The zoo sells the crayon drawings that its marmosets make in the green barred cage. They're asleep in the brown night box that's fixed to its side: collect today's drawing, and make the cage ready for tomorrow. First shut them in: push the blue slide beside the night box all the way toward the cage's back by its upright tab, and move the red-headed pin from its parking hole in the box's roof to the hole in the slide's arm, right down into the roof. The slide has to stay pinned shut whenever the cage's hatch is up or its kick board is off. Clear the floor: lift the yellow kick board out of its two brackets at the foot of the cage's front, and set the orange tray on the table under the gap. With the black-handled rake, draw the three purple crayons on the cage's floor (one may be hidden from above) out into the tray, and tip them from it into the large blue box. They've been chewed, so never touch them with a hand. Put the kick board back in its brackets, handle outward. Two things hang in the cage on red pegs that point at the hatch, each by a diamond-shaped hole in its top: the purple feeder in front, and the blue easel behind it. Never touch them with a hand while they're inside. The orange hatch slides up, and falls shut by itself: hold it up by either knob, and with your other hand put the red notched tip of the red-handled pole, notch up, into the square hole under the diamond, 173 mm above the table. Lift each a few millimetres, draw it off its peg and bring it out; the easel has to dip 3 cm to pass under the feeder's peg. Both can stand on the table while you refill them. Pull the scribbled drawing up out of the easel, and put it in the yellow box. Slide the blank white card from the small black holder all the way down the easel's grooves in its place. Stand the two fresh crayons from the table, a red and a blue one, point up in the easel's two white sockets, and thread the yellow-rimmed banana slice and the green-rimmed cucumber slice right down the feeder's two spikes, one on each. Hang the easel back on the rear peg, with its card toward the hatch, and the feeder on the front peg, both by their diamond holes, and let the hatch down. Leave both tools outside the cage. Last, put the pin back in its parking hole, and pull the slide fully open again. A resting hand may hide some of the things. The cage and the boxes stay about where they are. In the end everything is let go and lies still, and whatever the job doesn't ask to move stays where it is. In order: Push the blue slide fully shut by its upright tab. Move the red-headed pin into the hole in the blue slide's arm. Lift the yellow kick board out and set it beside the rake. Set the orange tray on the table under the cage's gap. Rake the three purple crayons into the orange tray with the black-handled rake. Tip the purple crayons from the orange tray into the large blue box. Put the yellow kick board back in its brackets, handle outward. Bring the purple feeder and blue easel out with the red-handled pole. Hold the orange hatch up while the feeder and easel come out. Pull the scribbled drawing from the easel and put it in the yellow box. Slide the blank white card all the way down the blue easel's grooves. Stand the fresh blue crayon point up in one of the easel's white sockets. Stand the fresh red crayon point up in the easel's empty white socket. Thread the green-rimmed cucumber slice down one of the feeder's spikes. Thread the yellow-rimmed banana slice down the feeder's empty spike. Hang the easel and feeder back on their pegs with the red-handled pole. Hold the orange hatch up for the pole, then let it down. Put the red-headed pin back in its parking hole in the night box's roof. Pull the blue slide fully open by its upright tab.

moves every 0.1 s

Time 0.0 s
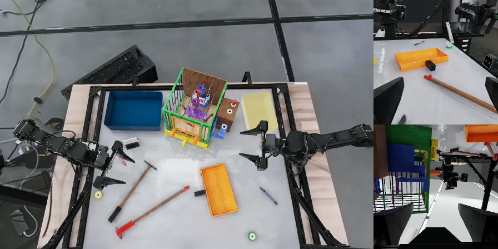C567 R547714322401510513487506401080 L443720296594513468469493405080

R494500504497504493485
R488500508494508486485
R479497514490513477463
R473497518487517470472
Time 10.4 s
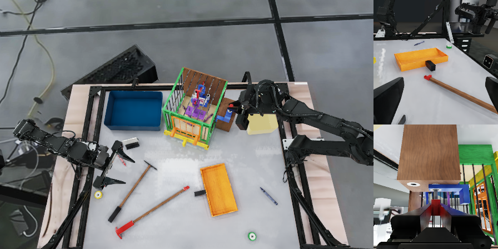C567 R539716363424558531463501407015 L443720296594513468469493405080

R500506500
R500503500
R500503500
R500504500
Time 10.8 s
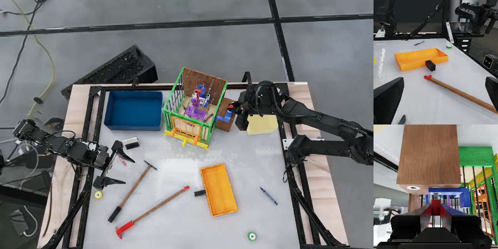C567 R539717363424558531463501407015 L443720296594513468469493405080

R500505500
R500504500
R500503500
R500504500
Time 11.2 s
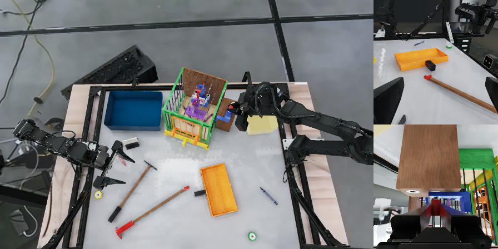C567 R539719363424558531463501407015 L443720296594513468469493405080

R499505500
R500504500
R500503499
R500500500
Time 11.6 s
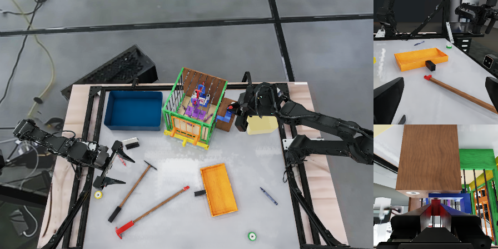C567 R539719363424557531463501407015 L443720296594513468469493405080

hold
hold
hold
hold
R500501500500500500521 L507500504498495505495
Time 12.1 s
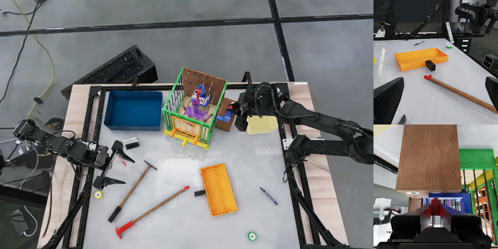C567 R539719363424558531463501407014 L443720296594513468469493405080

R500501500500500500521 L515500509496489510495
R507495497500500500517 L526499516493480517486
R514490494 L533499521491474523489
R517487493 L539502525491469524483
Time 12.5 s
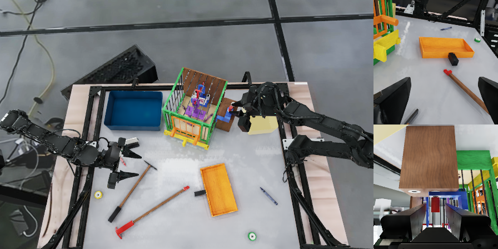C567 R543717362424558530463500407033 L453719303593536494501479402064

R517487493 L540506526491466523488
R510491496 L542514527495464520481
R503496498 L542517528498463519487
L544521529501462515484
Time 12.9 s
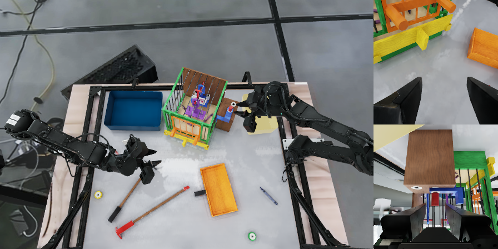C567 R546715360424558530463500407033 L470726313572561534554482418042

L545524529504461512490
L543529529508463508490
L542531528511466506495
L533526522510474504500
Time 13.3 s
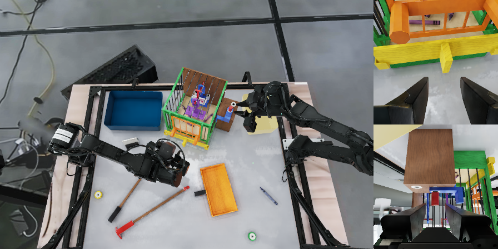C567 R546714360424558530463500407033 L487737325540561569588498452031

L523519516508482503500
L511510508504491501500
L504503502
hold
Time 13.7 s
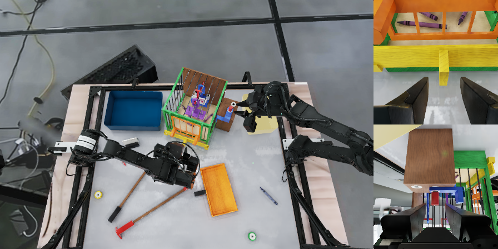C567 R546714360424558530463500407033 L491741328530557576593501463031

hold
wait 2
R504504490500498497500 L503506507504500498500
R507508479499497493500 L506510514507500497500
R513514462499494486500 L506513517506500498500
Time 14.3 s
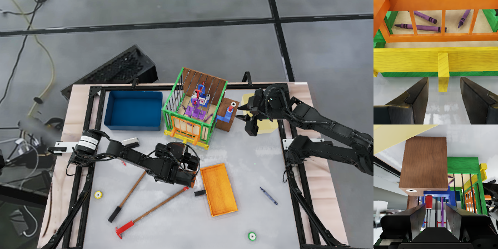C567 R548716354427563527467502406033 L493744331532552579593501463031

R516517450498492482500 L506511517
R515518444498491480500 L503506510500500500469
R512518442498491480500 L501502503500500500469
R506518440498491480500 L500492499500500500482
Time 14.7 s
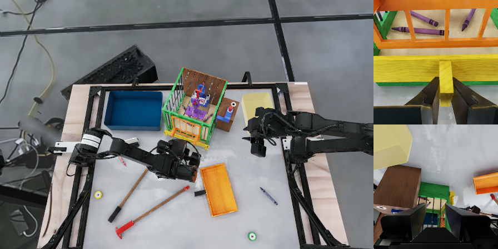C567 R553723335442579519479507403033 L494746335531551580593502463010

R501518440498491480500 L500484499500500500491
R495517439498491480500 L495482488498500500491
R492518440498491480500 L490486477496500501490
R488518440499491480500 L482494463495506502490
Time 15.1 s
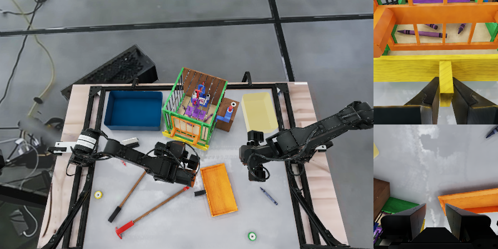C567 R552730311464593511493509401033 L492740330531553579593501463010

R485516442499491481500 L476499457495512503490
R480515443498492482500 L468504457497526503490
R477514444498492482500 L464505460499537502490
R474513445498492483500 L460505462500543502490
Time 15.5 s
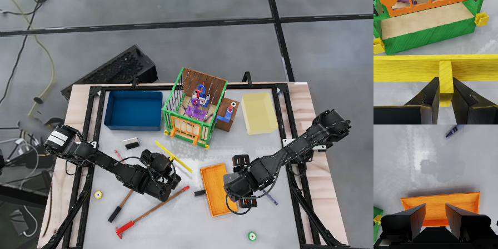C567 R543737286491599506509507401033 L478740312556558559571503430010

R472513447498492483500 L461501460500543502490
R470512449498492484500 L460500461500542502490
R469511451498492485500 L460500461501543502490
R476509462499494488500 L459504461500543501490
